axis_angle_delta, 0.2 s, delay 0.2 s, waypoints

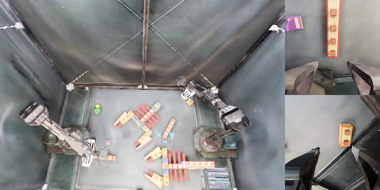R 308 -326 122, 5 -1 -100, 66 -75 4, 57. L -104 315 94, -1 0 -100, -100 9 1, 56. Camera -220 17 1235, 43 -1 -90, 2 -100 2

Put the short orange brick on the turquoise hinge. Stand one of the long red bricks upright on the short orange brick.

right position: 1.9 -3.4 -3.2; rotation: 0.26 0.90 -0.36 2.1; gripper: 5.8
left position: -0.1 0.4 -2.9; rotation: 0.64 -0.47 -0.61 0.8; gripper: 5.8
